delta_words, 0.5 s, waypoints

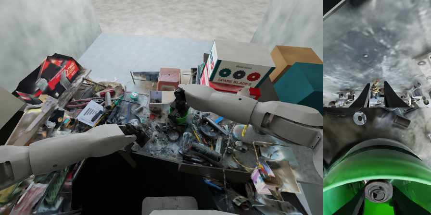R 103 726 454, 1 100 -1, -82 1 58, 33. L -103 753 299, 23 94 24, -71 -1 70, 17. Base. Head 0 55. Camera 767, -1 82 57, 100 1 0

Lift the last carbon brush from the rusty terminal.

R left 1 tipaway 0 close 5 L left 1 down 2 near 2 tipaway 0 close 17 B500500500
